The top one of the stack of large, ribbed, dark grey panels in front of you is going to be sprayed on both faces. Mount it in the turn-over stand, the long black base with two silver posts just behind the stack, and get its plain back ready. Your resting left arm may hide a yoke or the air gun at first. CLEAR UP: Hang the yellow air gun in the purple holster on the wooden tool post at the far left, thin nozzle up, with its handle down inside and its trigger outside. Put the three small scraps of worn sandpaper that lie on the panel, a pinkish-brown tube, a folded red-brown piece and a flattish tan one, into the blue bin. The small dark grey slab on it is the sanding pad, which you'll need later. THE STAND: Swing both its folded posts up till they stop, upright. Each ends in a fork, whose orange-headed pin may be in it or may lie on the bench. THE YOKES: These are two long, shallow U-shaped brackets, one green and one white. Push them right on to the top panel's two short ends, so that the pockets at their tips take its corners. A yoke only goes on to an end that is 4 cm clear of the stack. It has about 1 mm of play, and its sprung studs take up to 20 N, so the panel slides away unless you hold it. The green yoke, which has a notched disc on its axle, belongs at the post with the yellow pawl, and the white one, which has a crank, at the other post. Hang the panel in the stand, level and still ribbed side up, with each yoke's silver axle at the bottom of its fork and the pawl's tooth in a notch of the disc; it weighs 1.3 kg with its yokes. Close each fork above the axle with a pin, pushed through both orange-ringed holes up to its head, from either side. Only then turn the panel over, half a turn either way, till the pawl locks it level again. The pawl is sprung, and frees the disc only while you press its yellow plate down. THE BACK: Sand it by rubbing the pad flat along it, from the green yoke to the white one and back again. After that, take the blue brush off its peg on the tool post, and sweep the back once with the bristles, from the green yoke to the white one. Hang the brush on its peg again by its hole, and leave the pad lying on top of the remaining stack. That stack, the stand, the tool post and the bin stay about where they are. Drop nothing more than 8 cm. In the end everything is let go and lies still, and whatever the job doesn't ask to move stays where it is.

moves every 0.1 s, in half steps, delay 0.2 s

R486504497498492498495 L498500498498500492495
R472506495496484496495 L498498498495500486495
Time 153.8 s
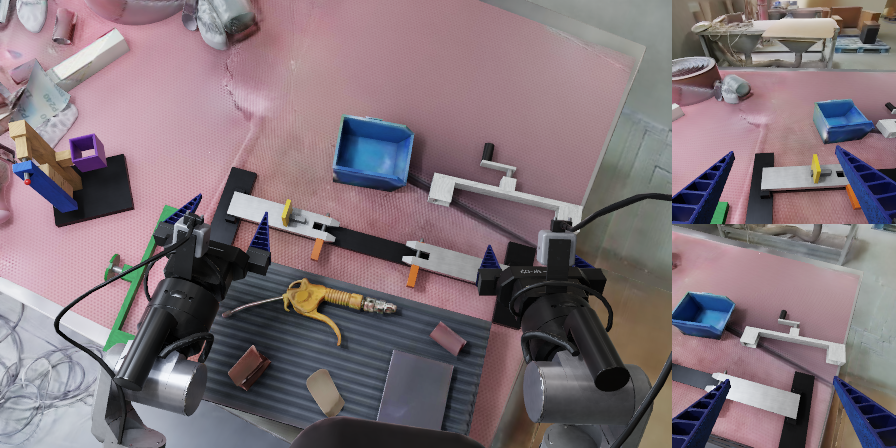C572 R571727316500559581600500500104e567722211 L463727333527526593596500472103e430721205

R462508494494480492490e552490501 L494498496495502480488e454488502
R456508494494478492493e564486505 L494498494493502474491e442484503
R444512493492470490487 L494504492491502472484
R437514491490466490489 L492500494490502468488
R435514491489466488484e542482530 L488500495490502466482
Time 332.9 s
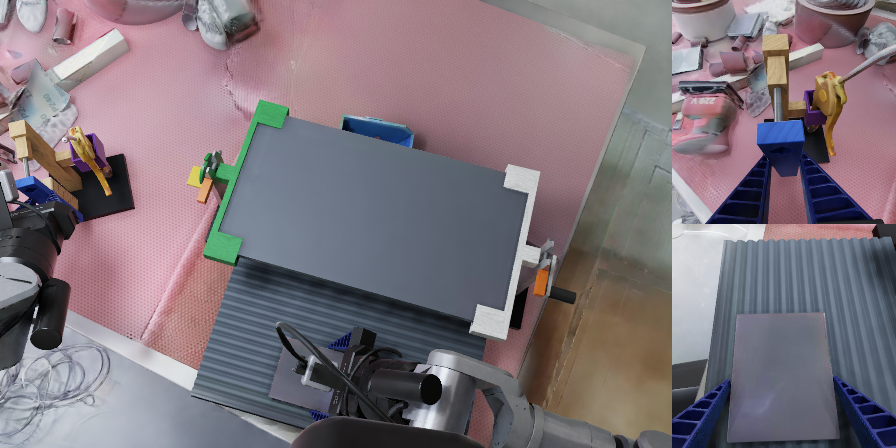C572 R494764271440578517527500596103e593706233 L388732339479557580597500525028e383640245

L501500484
L501500484
L501502484
L497502488
L498502494
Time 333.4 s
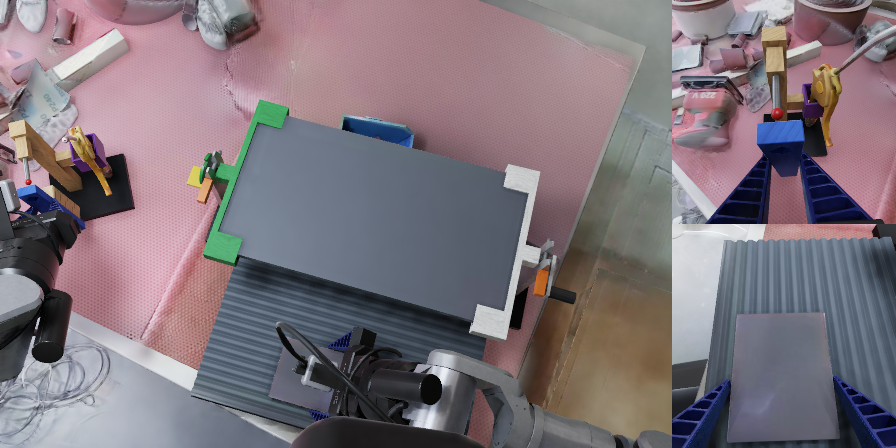C572 R494764271440578517527500596103e593706233 L389733335479557580597500525028e382639244

L496500498
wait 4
R500490500 L500486490498496496490
R500482500 L503474482496494492490
R502458500 L517454479495488484490
R506440498500500498500 L525444471495480478490
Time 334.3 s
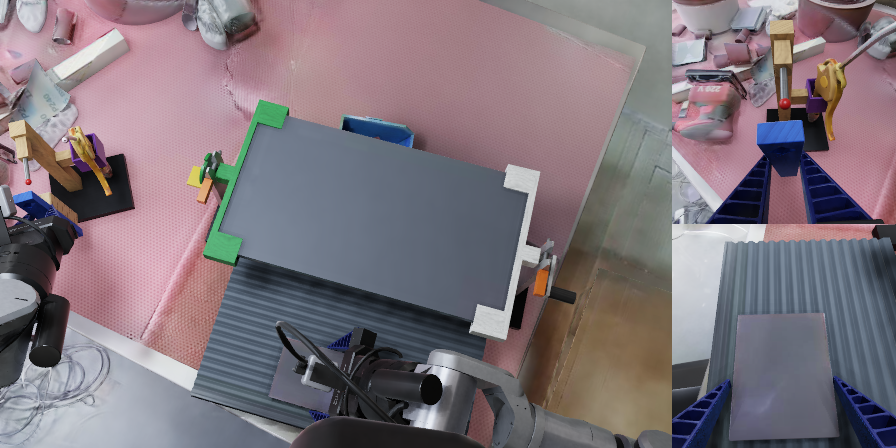C572 R494761271440578516527501596103e594704234 L389730331478560577595497530028e382636240

R529458489498500492500 L529452481497482478490
R555484477493500488500 L527470489495486480490
R567496473491500486500 L523476489495486482490
R537496484496500492500 L514482497500490490490
R537498484496500492500 L516484497498492490490
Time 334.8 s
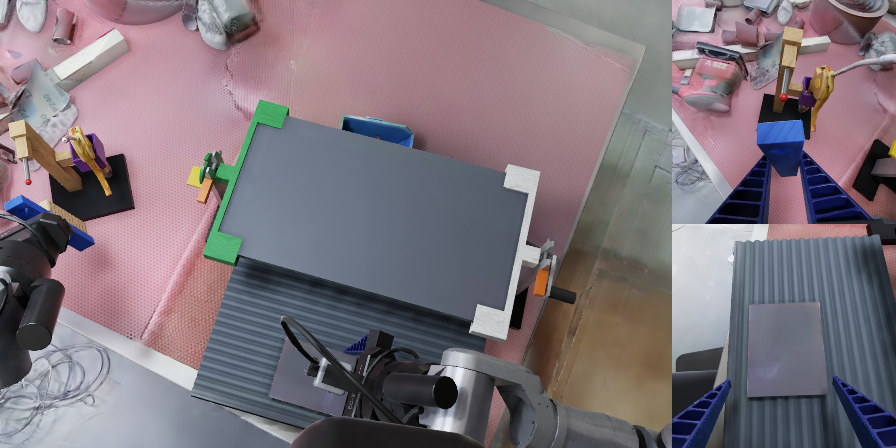C572 R504755267446583513528503596103e599700235 L394722326478568570588483545028e382632233

R555500475491502488500 L519484489495486486490
R567502473491502484500e527482481 L522476491497486484490
R541500480494500490500e515492483 L516486495497492488490
R514500491 L520480493495486486490
L527476485493478476490
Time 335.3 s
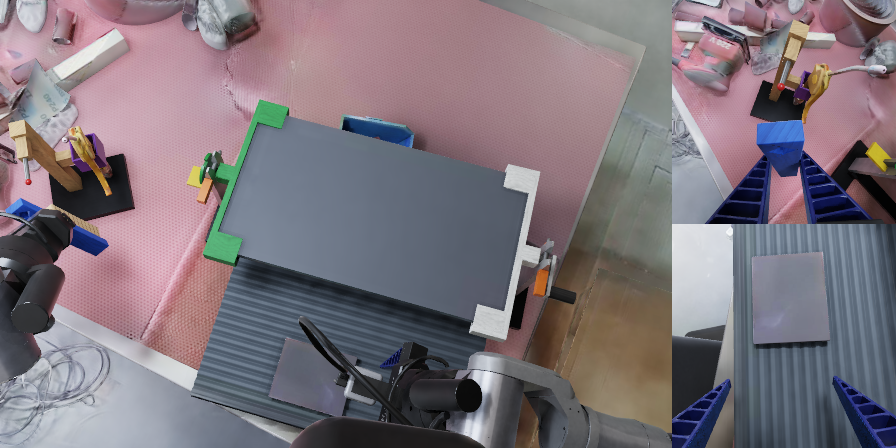C572 R516754261455589508529506595103e604695233 L398718324479573565580475554028e382630231

L533466486495478474490
L531468484493476474490
L535468486493476474490
L531470488493476474490
L532472490493476474490
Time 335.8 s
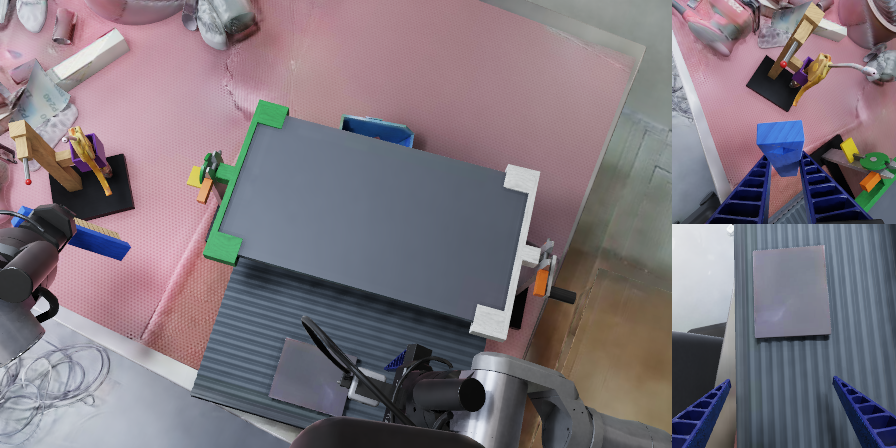C572 R516754261455589508529506595103e605695232 L406713318484583554559464573028e383629230

L532472490493476474490
L536474494493476474490e504492504
L538478496493474474490
L538484496493476474490
L540484500493476472490
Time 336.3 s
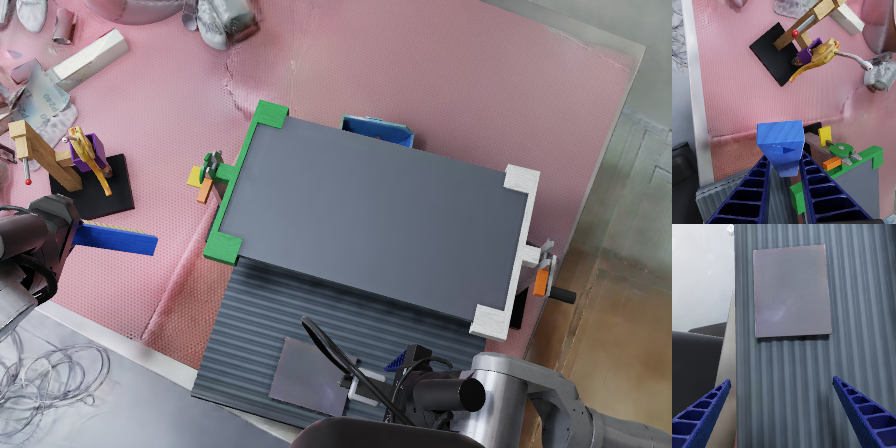C572 R516754261455589508529506595103e605695232 L415707315493590544530460587028e383628231

L544486506493476472490
L547488510493476474490
L551494514491476474490
L553496517491476472490
L557502525491476472490
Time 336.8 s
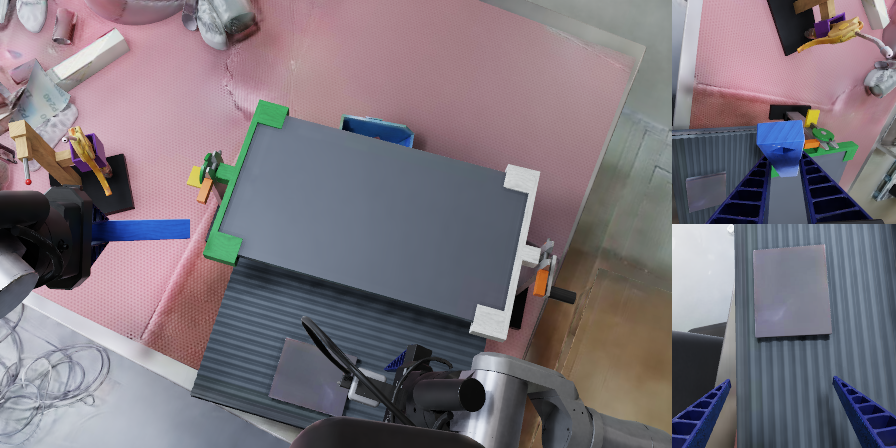C572 R516754261455589508529506595103e605695232 L428705316509593535496465594028e384630237

L562506533493476472490
L564510537493476474490
L560514537493478476490
L541512524495486484490
L539512524493484484490
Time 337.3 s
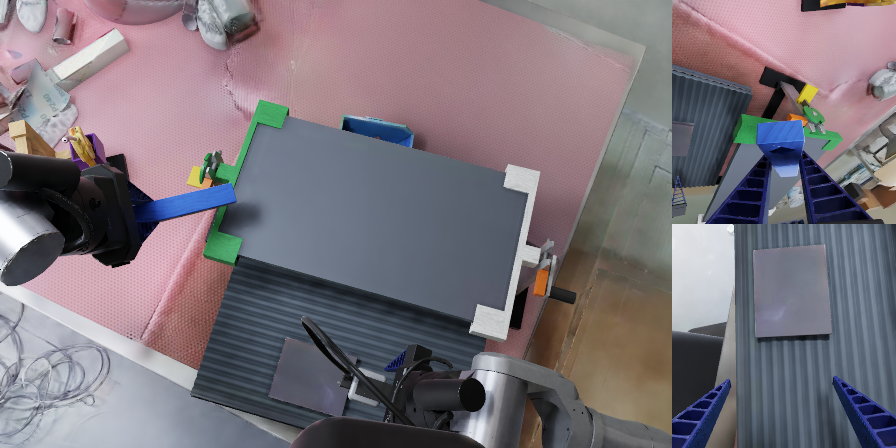C572 R516754261455589508529506595103e605695232 L442707323522592532471475592028e386633247

L552514532491480478490
L541512524495486482490
L539512526495484482490
L552516532491480478490
L541512524493486484490
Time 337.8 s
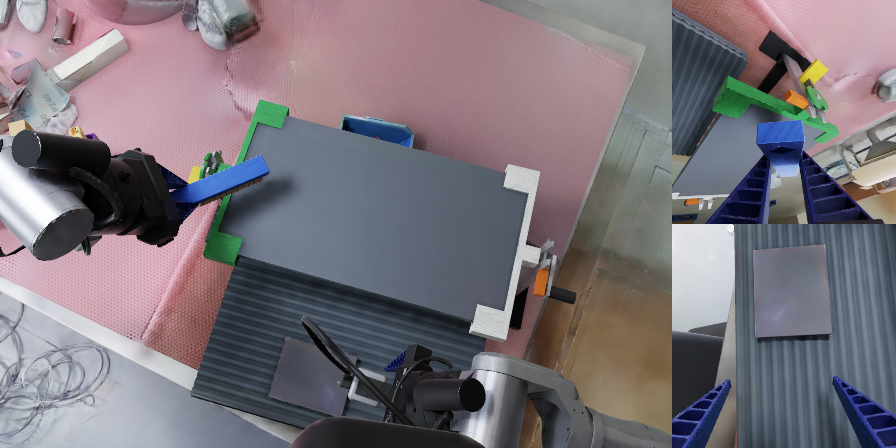C572 R516754261455589508529506595103e605695232 L453710330532589532454486588028e388638255

L533518520495488486490
L535524524495486486490
L533528520495488486490e509532524
L521516513498492492490e505524514
L508516506
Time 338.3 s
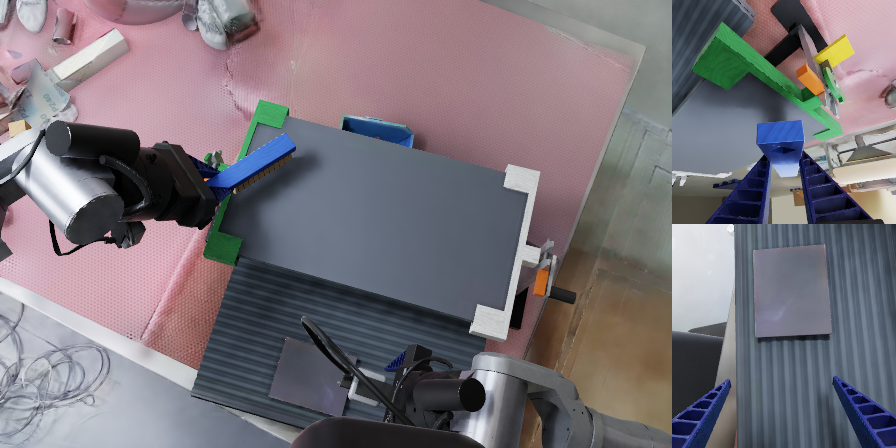C572 R516754261455589508529506595103e605695232 L464715336541586532442498581028e391642262

L504518504
L502522502
L502520500
L502516502
L500514502
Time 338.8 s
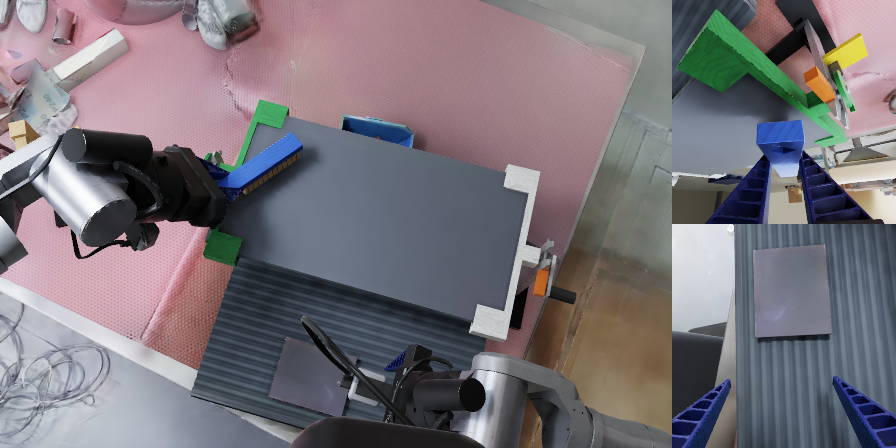C572 R516754261455589508529506595103e605695232 L465720337541585532441499580028e392646264

L500512502500498498490
L500512500
L500512500
L502508498
L502504500
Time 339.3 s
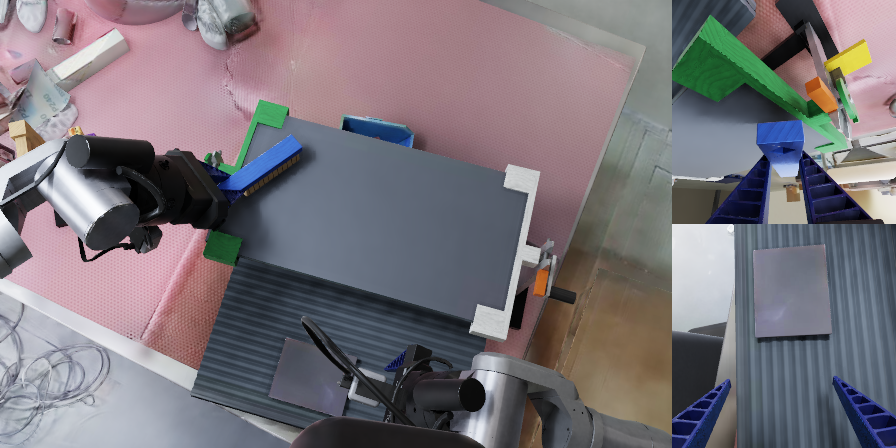C572 R516754261455589508529506595103e605695232 L465723337541585532440499580028e392647264

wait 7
L500502500
L500504500
L500506500
L500508500
L498508498
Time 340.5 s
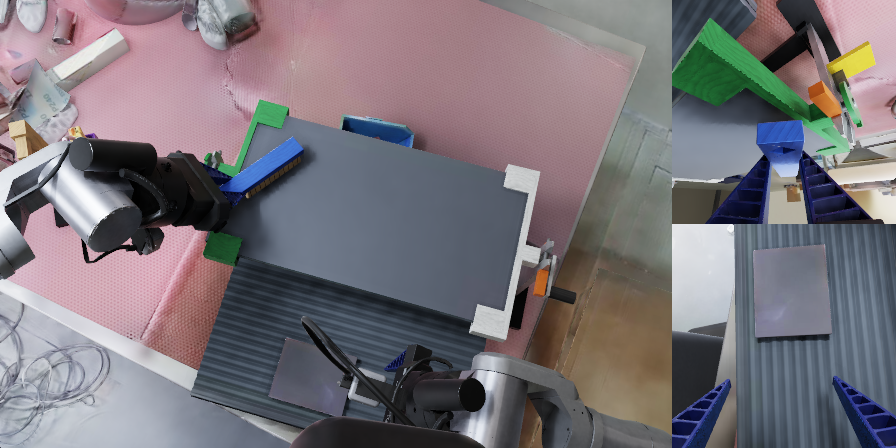C572 R516754261455589508529506595103e605695232 L465724337542585532440499580028e392648264

L498508498
L498508498500502500490
L500500500500500500490
L500500500500500500490
hold
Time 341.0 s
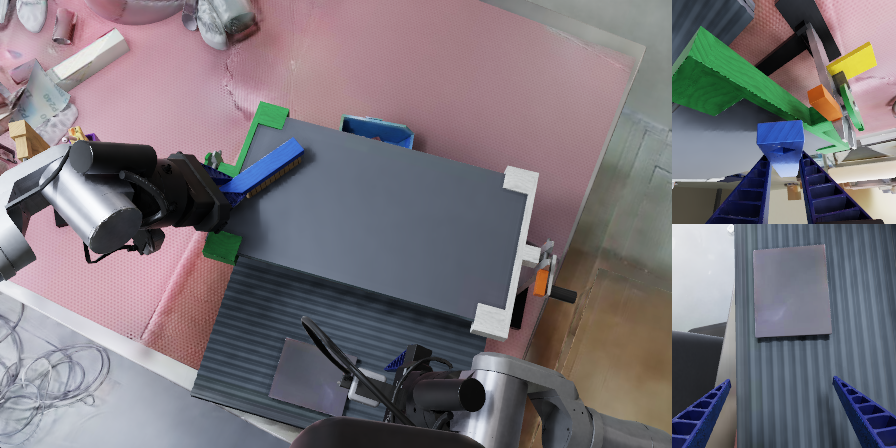C572 R516754261455589508529506595103e605695232 L465725337542585533440499580028e392648264

hold
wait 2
L502500498
L514502493
L524502491
L547502482
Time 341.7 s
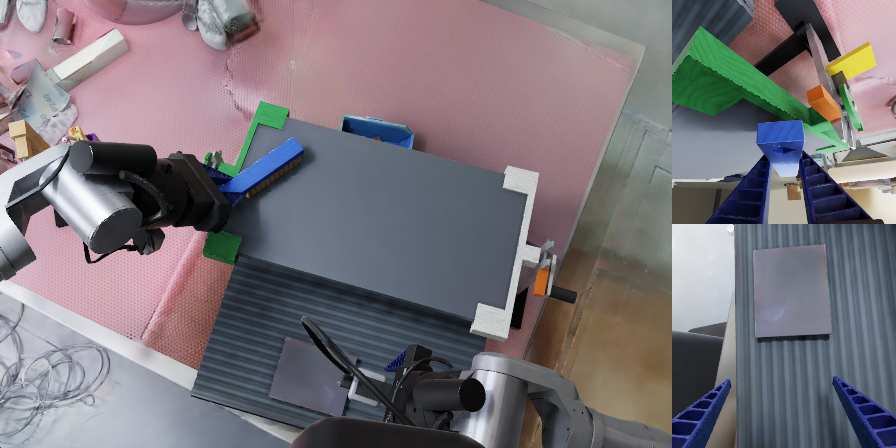C572 R516754261455589508529506595103e605695232 L466725337542585533440498580028e393648265

L563500477
L573500472
L571500475
L571500477
L571500477
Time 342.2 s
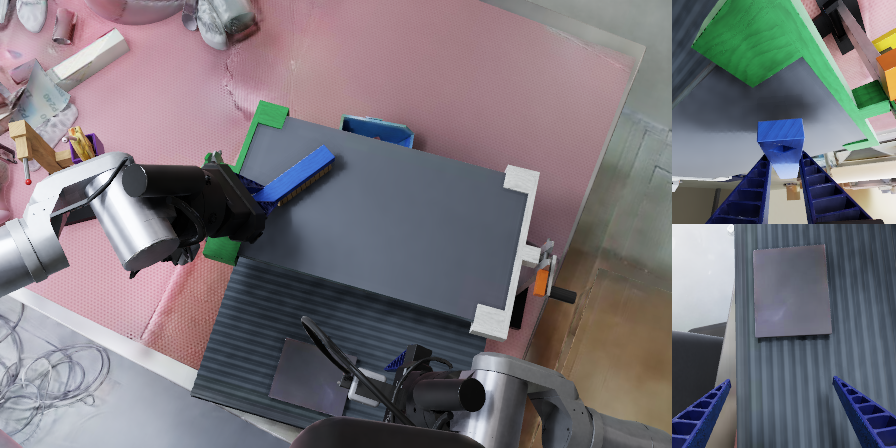C572 R516754261455589508529506595103e605695232 L482725332542585533440499580028e399651271

L569500477
L569498477e536528530
L569498477e540530530
L573498474
L571498477
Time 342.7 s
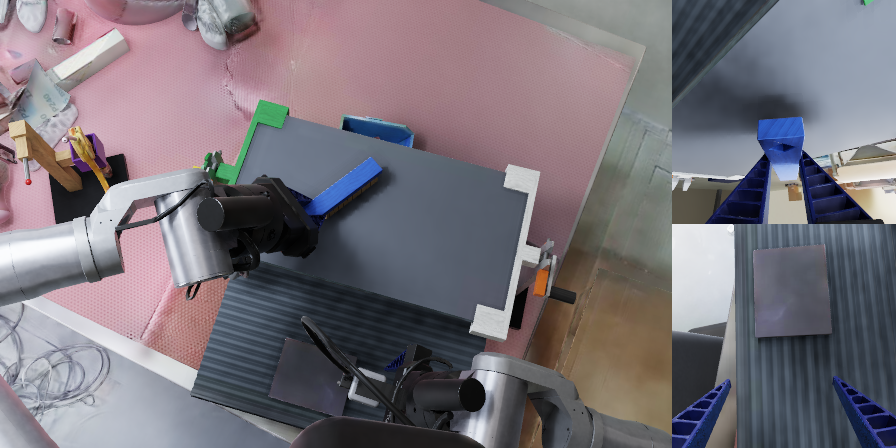C572 R516754261455589508529506595103e605695232 L499725327542585533440499580028e407655278

L569498477
L567498481
L567498483
L567498481e559526521
L567498481e561530517
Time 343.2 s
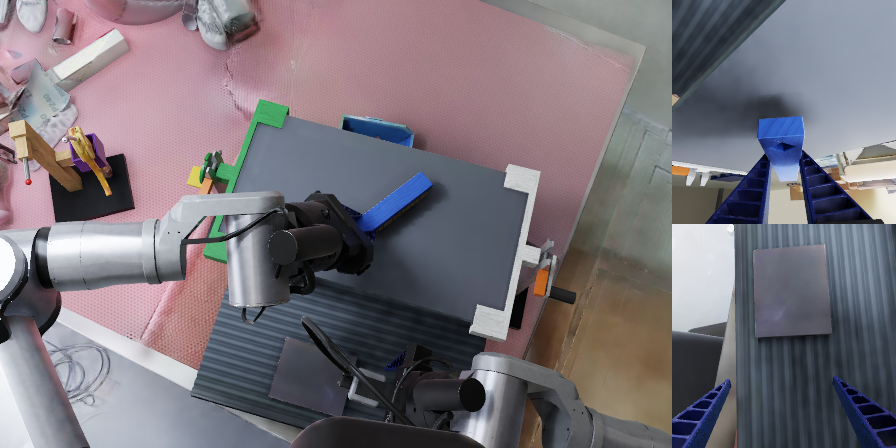C572 R516754261455589508529506595103e605695232 L518725321542585532441499580028e422660286

L569498481
L567498483
L561498485
L550498490
L540498492e542526500
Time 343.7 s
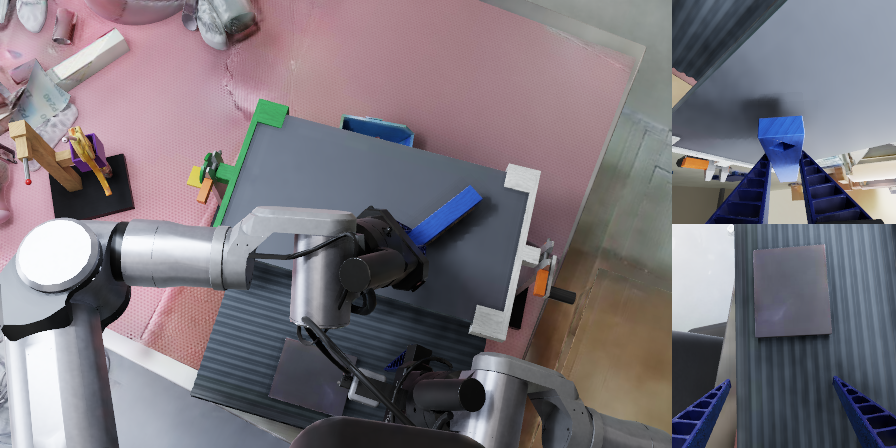C572 R516754261455589508529506595103e605695232 L534726316542585532441499580028e436665289

L522498497e524528497
L520498495
L520496497
L522498495
L516498499e518516497
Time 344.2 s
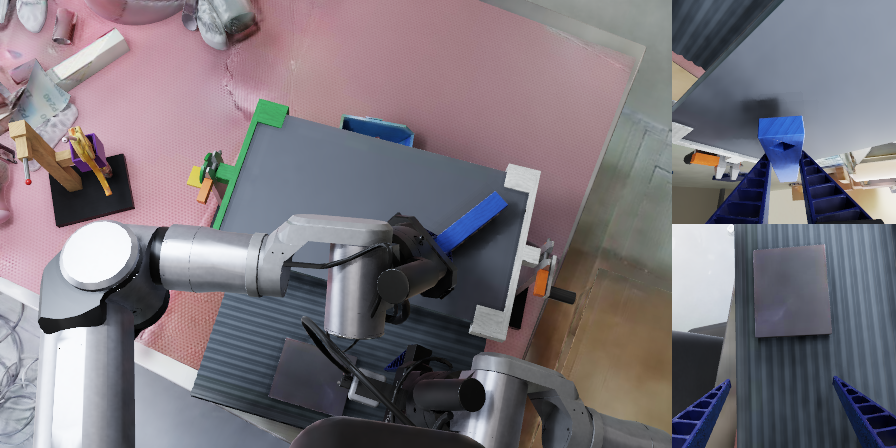C572 R516754261455589508529506595103e605695232 L542726313542585532441499581028e444669289

L514498499e516520495
L514498497
L514498499
L514498499
L508496500
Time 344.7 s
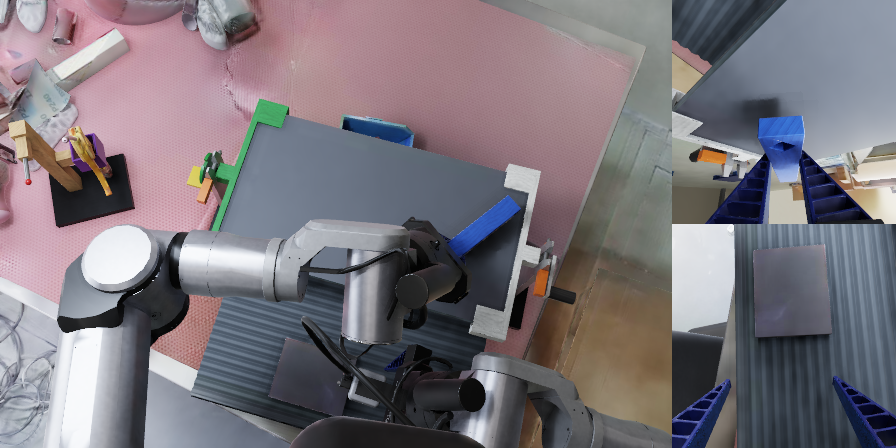C572 R516754261455589508529506595103e605695232 L546726312542585532441499581028e448672289

L502496502e504512498
Le502512498
hold
hold
hold
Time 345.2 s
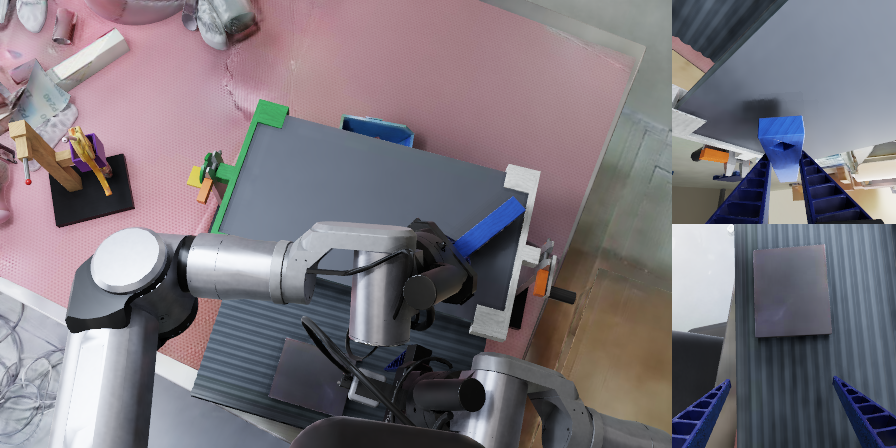C572 R516754261455589508529506595103e605695232 L547726312542585532441499580028e450673288

hold
hold
hold
hold
hold
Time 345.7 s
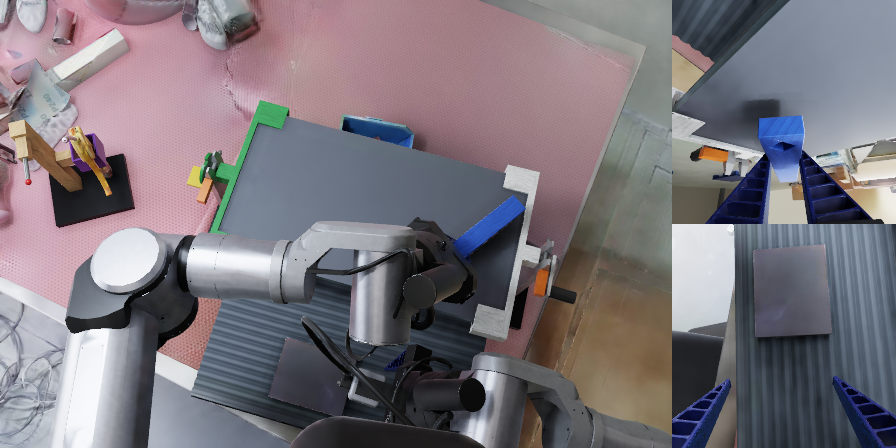C572 R516754261455589508529506595103e605695232 L547725313542585533440499580028e449672289

hold
L500490500
L500480500
L482464507
L463454512
L445470519e450500498
L439490517e442514495
L433504519
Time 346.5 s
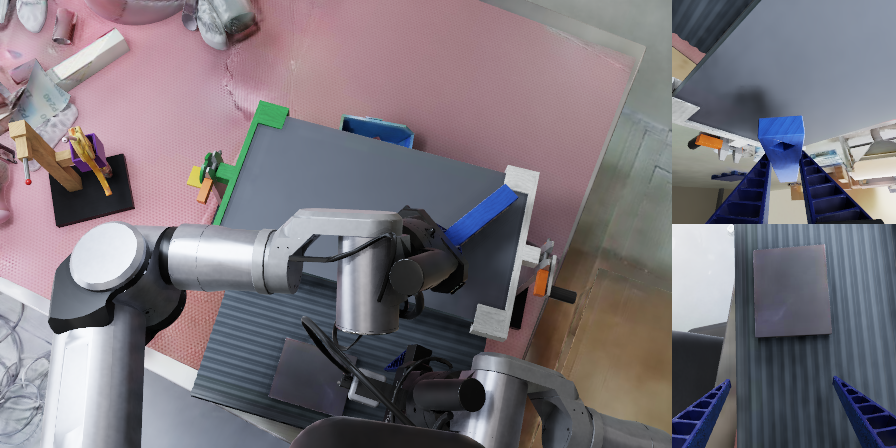C572 R516754261455589508529506595103e605695232 L538718316542585533440498580028e441670289

L435500519
L435500519
L435500517498500500490
L435500517
L435500519e447510479
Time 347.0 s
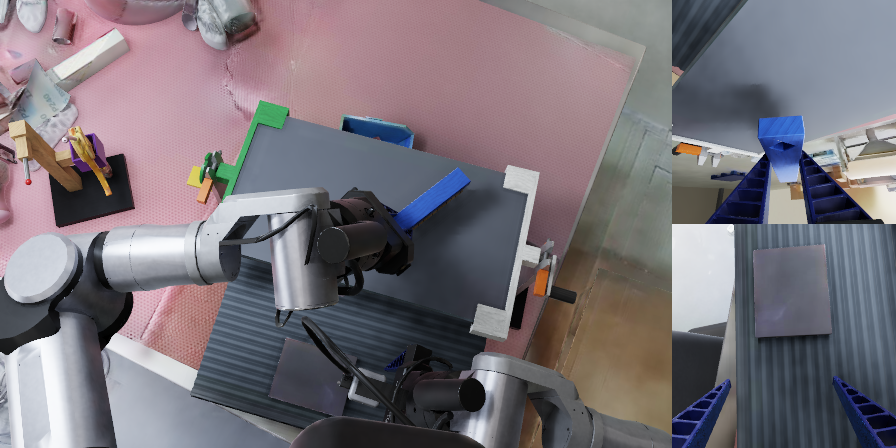C572 R516754261455589508529506595103e605695232 L520718322541585533440498580028e426671285

L435502519e451512476
L435502519
L435500521498500500490
L435500521
L433500521
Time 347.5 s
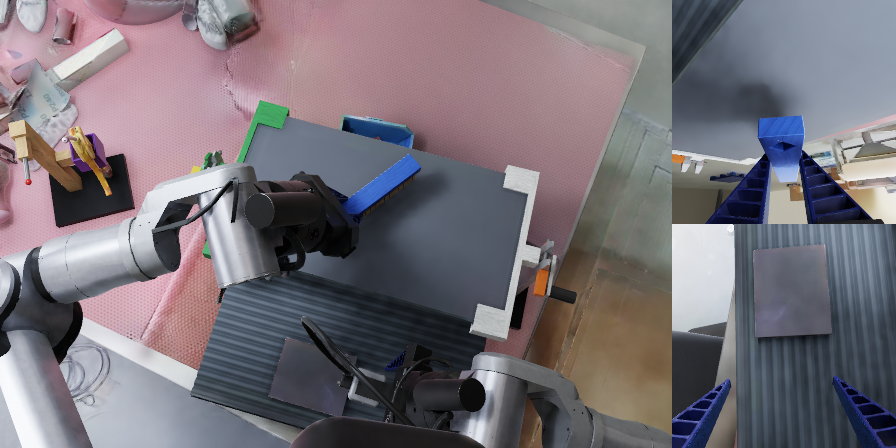C572 R516754261455589508529506595103e605695232 L505718327541585532441499581028e413670280

L433500521
L433500523
L433502523498498500490e469502473
L433502523e471502475
L433502521
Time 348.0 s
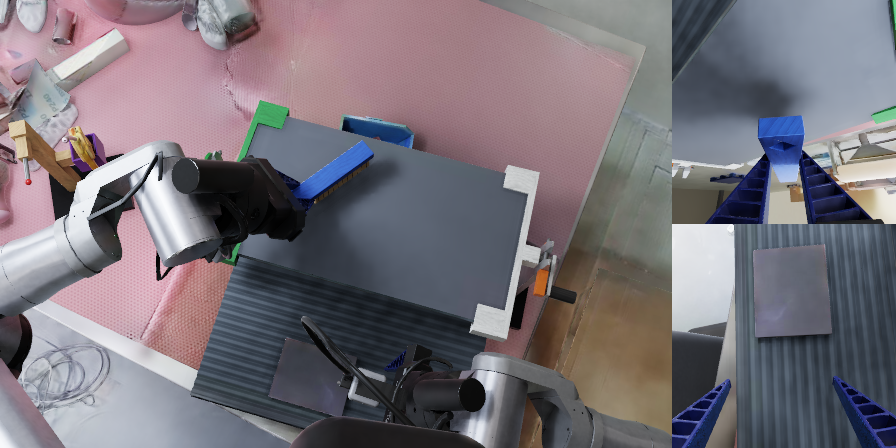C572 R516754261455589508529506595103e605695232 L487717333541585532441498581028e402667273

L433500523
L439500521
L451500518
L461500514498498500490
L476500507
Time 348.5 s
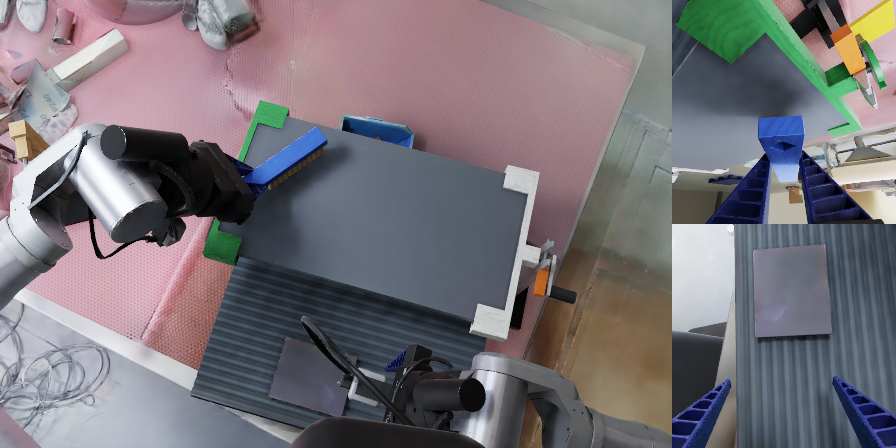C572 R516754261455589508529506595103e605695232 L472718338541586531441499581028e396666268

L486510505
L490518502
L492520500
L496518500
L496518500
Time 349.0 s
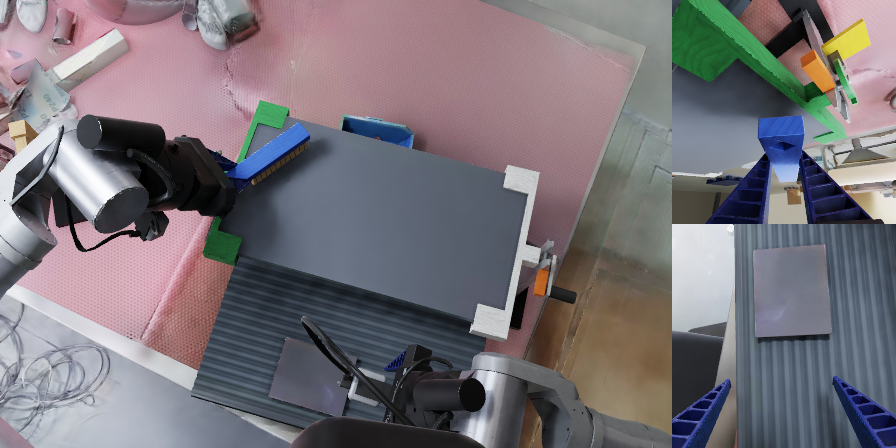C572 R516754261455589508529506595103e605695232 L467720340541586531440499580028e395666267

L494518500
L494518500
L496514498
L500508498
L500504498e502510500
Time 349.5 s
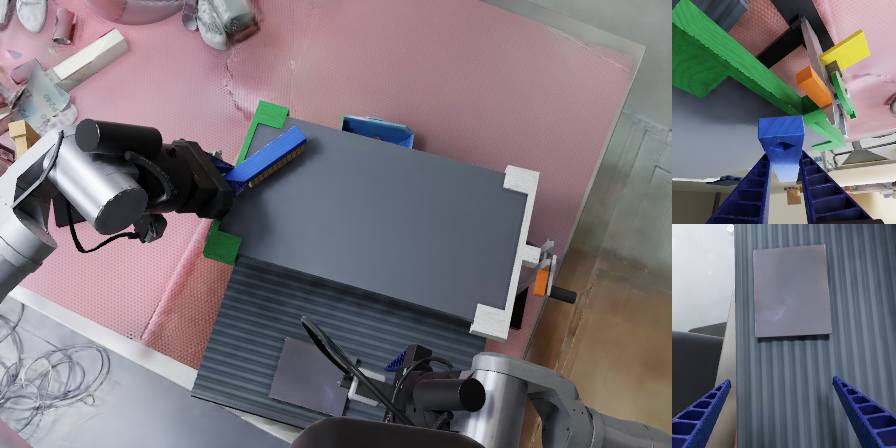C572 R516754261455589508529506595103e605695232 L466723341541586531440499580028e394667266

hold
hold
hold
L502502500
L502502500
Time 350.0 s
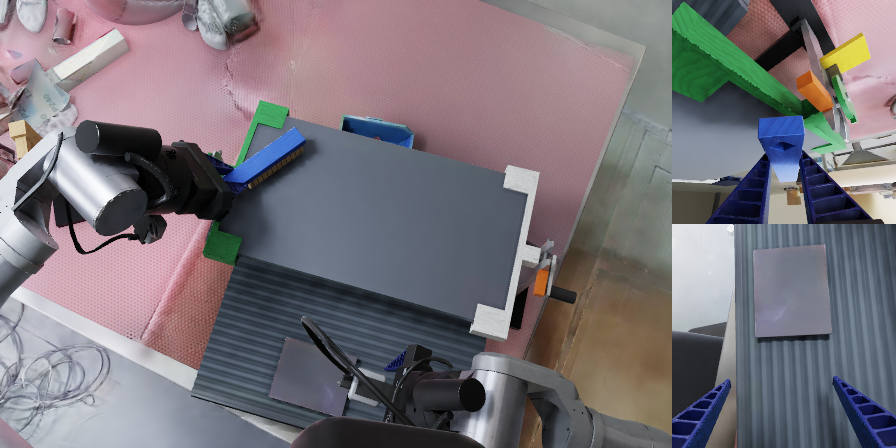C572 R516754261455589508529506595103e605695232 L466724340541586531440499580028e395669266

L500504500
L500506500
L500506500
L500506498
L500508498
L502508498
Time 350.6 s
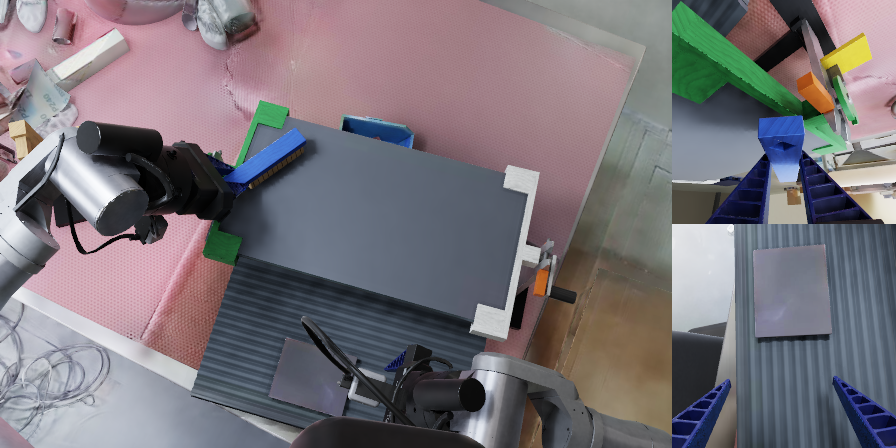C572 R516754261455589508529506595103e605695232 L466724341541586531440499580028e395669266

L502508498
L502508498
L500508498
L500508498
L500500500
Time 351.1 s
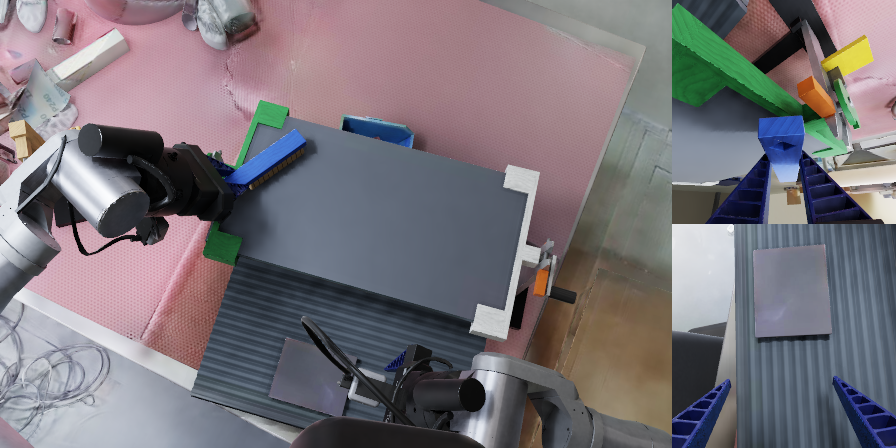C572 R516754261455589508529506595103e605695232 L466725341541586532440499580028e395669266

hold
hold
hold
hold
hold
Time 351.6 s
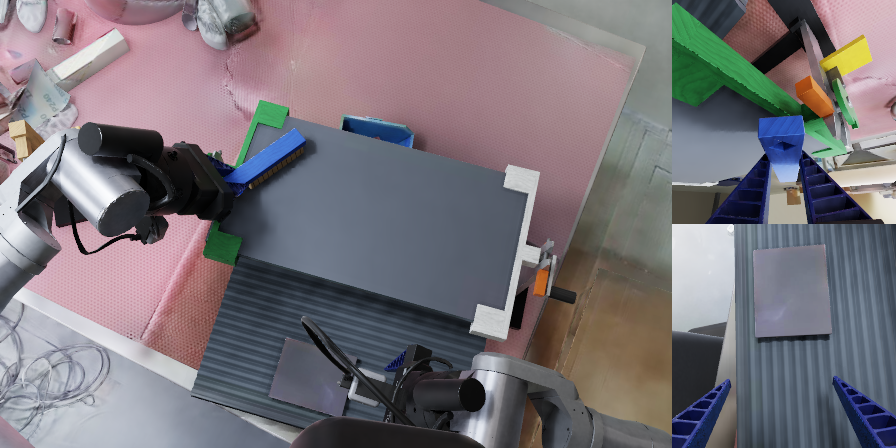C572 R516754261455589508529506595103e605695232 L466725341541586531440499580028e395669266

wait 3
L502502500
L502502498
L508502496
L512504493
L535504486
L553504481
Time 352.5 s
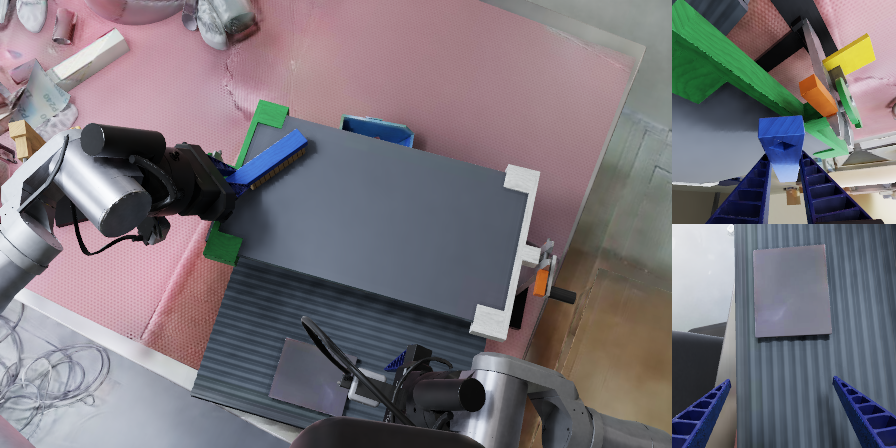C572 R516754261455589508529506595103e605695232 L467725340541586531440499580028e396670267

L563504477
L561504477
L561504477
L561504477
L561504477
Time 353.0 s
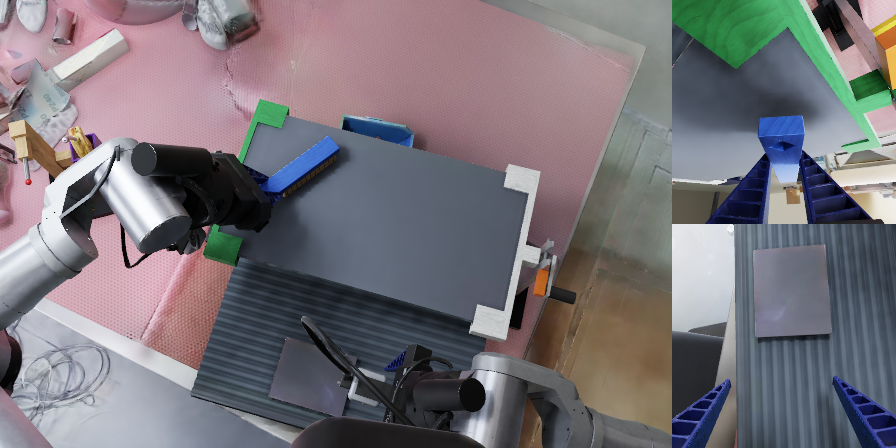C572 R516754261455589508529506595103e605695232 L482725336541586532440499580028e401673271

L561504477e535526518
L561504477e539528518
L561504475
L559504477
L559504477
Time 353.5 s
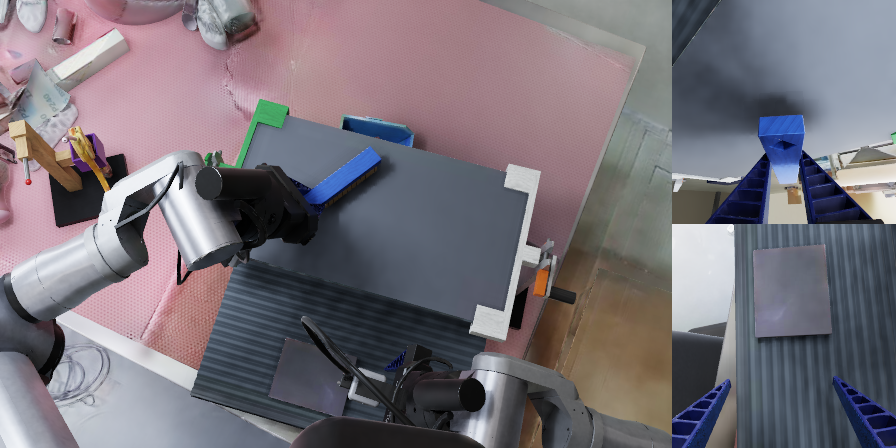C572 R516754261455589508529506595103e605695232 L499726331541586532440499580028e412678277

L561504477
L561504477
L559504479
L557504481e551520512
L557504481e552522507
